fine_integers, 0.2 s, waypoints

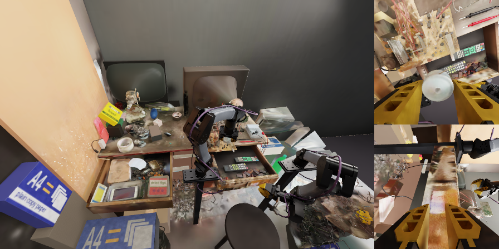R -82 -48 -81, 59 80 -14, 6 13 99, 24. L 143 124 127, 15 -11 -98, -33 -94 5, 47. Camera -441 440 729, 78 -9 -62, -11 -99 0
-8208,-4759,-8053,6263,19993,17233,2388,14349,12379,12668,30062,-5034,2562,4693

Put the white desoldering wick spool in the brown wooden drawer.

-8186,-4560,-8053,6463,20026,17143,2339,14135,10391,11668,30745,-3989,2811,3180
